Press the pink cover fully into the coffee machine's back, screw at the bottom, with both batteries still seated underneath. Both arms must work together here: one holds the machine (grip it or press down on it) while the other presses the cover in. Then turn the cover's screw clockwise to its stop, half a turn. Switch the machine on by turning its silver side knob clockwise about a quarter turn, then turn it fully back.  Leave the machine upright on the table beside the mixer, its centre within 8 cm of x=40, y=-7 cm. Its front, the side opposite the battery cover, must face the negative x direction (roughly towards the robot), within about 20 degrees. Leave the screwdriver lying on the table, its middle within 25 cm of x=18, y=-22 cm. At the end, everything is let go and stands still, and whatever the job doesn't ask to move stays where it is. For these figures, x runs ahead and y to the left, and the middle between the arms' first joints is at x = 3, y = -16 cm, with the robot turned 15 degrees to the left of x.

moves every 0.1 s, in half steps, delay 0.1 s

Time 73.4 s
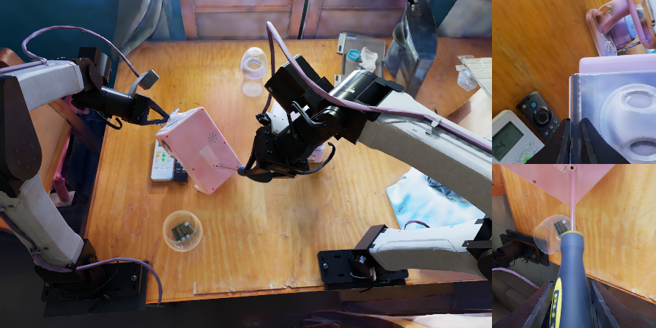C563 R510626307447584492584554505027 L458649357581558512554434448007

hold
hold
hold
hold
R509502491507502486490 L500492502498500502493
R519502481514504473490 L502486504
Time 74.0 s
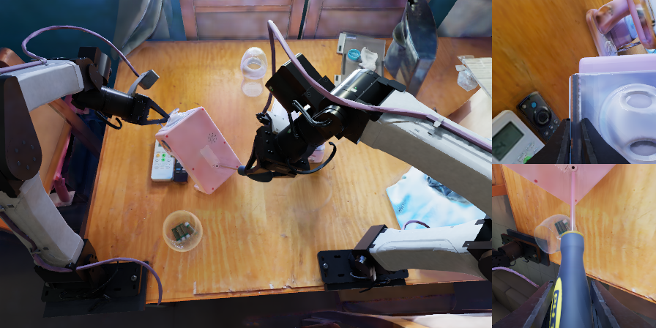C563 R510625307447585492585553505027 L458649357580558512555435448007

R528514476525508455490 L500474504502494506493
R537526478533516446490 L498466500505488508493
R545546489544524439490 L498460500511478515493
R548556501554528437490 L498448502519472519493
R543572511564530440490 L501442510524466526493
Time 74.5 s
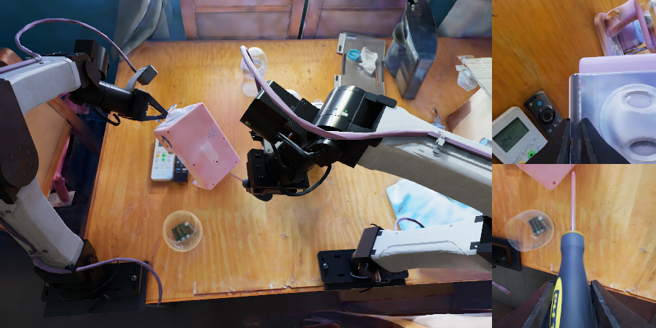C563 R512628298471595509595528514027 L457645357574565519564441451007

R543590517570530440490 L503444520528462530493
R539614518576528443490 L508450533530456536493
R531618524583524449490 L507452541530450540493
R524620526587514459490 L513454553531446544493
R520616529590504468490 L512452563533442546493
